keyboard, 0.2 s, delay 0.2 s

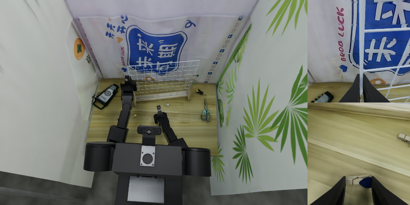R 47 1336 594, -18 74 65, 96 0 27, 37. L -153 1002 717, 1 14 99, 100 0 -1, 4. Camera 1365, 1 88 47, 100 -1 0

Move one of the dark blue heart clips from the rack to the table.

R> f2 w1 x11 L> x4
